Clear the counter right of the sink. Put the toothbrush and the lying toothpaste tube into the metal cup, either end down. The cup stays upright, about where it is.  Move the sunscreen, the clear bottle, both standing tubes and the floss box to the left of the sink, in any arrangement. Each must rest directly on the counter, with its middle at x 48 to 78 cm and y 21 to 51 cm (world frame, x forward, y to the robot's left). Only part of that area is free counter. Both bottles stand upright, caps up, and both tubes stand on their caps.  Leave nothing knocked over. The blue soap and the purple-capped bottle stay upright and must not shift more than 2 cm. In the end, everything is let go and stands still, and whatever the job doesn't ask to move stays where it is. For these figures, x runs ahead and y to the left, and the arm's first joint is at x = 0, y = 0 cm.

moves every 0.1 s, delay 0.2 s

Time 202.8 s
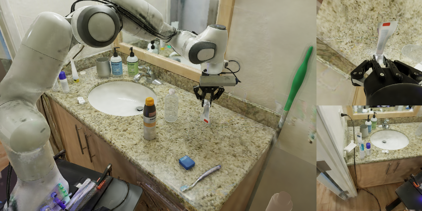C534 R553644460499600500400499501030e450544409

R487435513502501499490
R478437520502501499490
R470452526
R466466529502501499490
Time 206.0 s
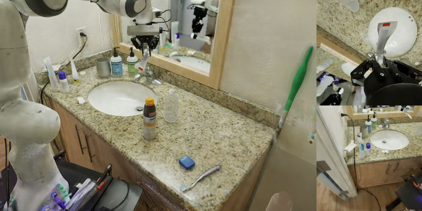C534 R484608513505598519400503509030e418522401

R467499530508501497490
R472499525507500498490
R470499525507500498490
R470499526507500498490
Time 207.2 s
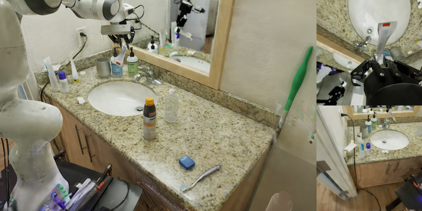C534 R454606535509594533401506512030e411522403

R468501534508501498490
R474502530507501498490
R472502531507500498490
R471500533508500498490
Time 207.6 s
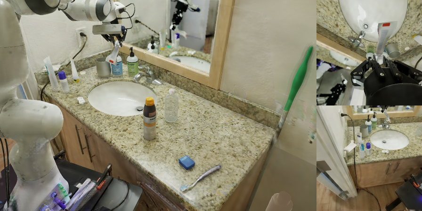C534 R443606542511591539401507513030e409522404

R468499536508501498490
R473499532507501499490
R472498535507500499490
R471497538508500498490
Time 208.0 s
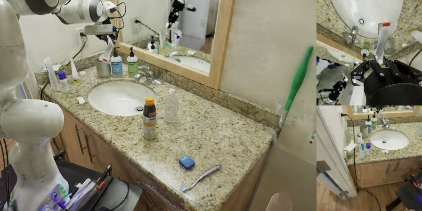C534 R434605548513589544401507514030e407523406

R468496541509501498490
R476498534507501499490
R476500535507500499490
R480500534507500499490
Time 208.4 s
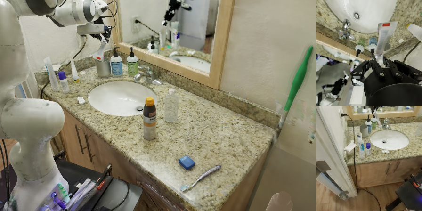C534 R424604554514586549401508515030e405524408

R481500535507500498490
R486501530505500498490
R490503530505500499490
R494504529505500499490
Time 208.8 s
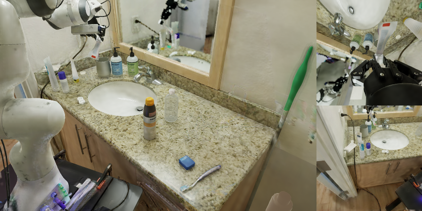C534 R417603560515584552401508515030e403526411

R497505529505501499490
R498506527505501499490
R498506525504500499490
R499506524504500499490
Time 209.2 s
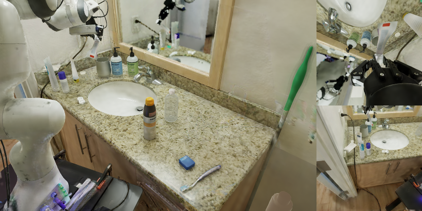C534 R414604563515583554402508516030e401528414

R501506523503500499490
R503507522503500499490
R503507521503500499490
R503505519503499499490
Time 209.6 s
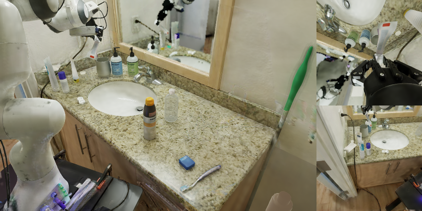C534 R414606566516582555402508516030e401530417

R502504517503499499490
R502502516
R502501515
R502501514
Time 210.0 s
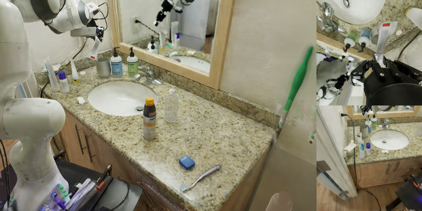C534 R414607568516582555402508516030e401531418

R502501514
R502501514
R502501514
R502502514
R502502514
R502502514
R502502514
R502502514
R502502512
R502502509
R501501505
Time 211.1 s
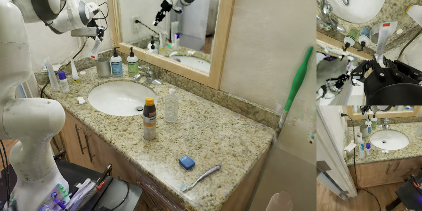C534 R414607569516581556402508516030e401531419

R501499502
R501498501
R501498500
hold
